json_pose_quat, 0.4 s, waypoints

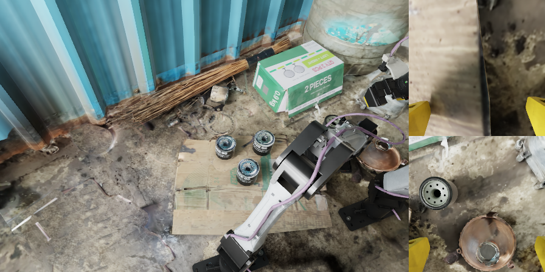R 239 -357 203, 32 -4 -95, -10 -99 0, 94. L 176 -155 26, 27 -6 -96, -39 -92 -5, 84. Camera -149 360 842, 56 -20 -81, -34 -94 0
{"right": {"position": [0.239, -0.357, 0.203], "rotation": [0.011, 0.985, -0.051, 0.164], "gripper": 0.094}, "left": {"position": [0.176, -0.155, 0.026], "rotation": [0.002, 0.970, -0.202, 0.138], "gripper": 0.084}}

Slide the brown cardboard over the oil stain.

{"left": {"position": [0.175, -0.179, 0.016], "rotation": [0.050, 0.965, -0.199, 0.163]}}
